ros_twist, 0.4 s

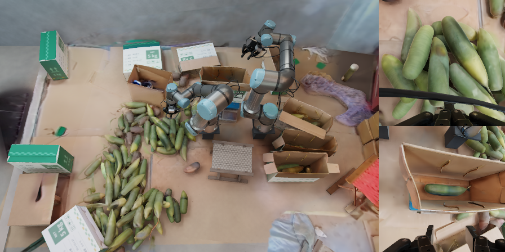R 434 -64 470, -11 40 -91, 7 92 39, 50. L 62 505 225, -17 7 -98, -1 100 8, 0. Camera -949 364 2039, 45 0 -89, 0 -100 0

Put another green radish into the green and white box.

right_twist: {linear: {x: 0.000, y: 0.000, z: 0.000}, angular: {x: 0.00, y: 0.00, z: 0.00}}
right_gripper: {position: 0.050}
left_twist: {linear: {x: -0.034, y: -0.024, z: -0.032}, angular: {x: 0.01, y: -0.11, z: 0.05}}
left_gripper: {position: 0.067}
